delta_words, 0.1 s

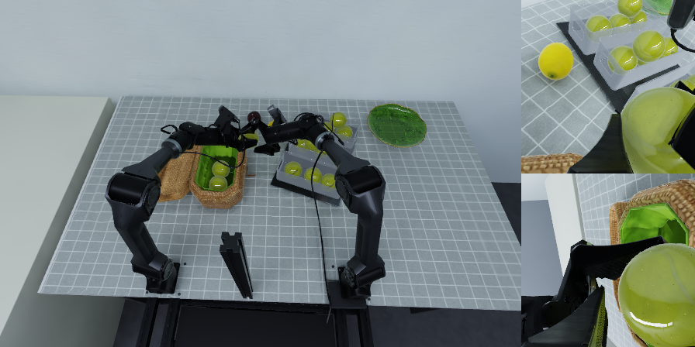R -42 738 579, -84 52 16, 50 86 -14, 91. L -48 734 588, 78 52 35, 54 -28 -79, 62. Camera 934, -1 86 52, 100 1 0

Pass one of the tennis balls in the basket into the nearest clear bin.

R left 8 down 3 away 8 tipaway 1 cw 1 close 3 L tipaway 0 close 31
